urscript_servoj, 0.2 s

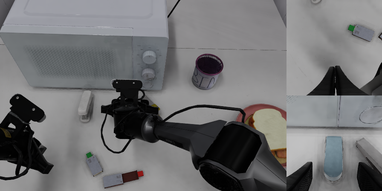R joints 52 133 -92 -60 41 96, 420 33 39, 67 -1 -75, -2 -100 0, 56. L joints -12 67 -38 -10 49 30, 222 235 156, 29 -19 -94, -56 -83 0, 0. Camera 5 6 708, 56 -1 -83, 1 -100 2
servoj([0.9001, 2.3219, -1.6004, -1.0465, 0.7105, 1.6710]) # right
rq_move(111) # right
servoj([-0.2179, 1.1693, -0.6630, -0.1782, 0.8472, 0.5159]) # left
rq_move(255) # left

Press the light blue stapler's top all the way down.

servoj([0.8910, 2.2591, -1.6377, -0.9124, 0.7481, 1.5097]) # right
rq_move(109) # right
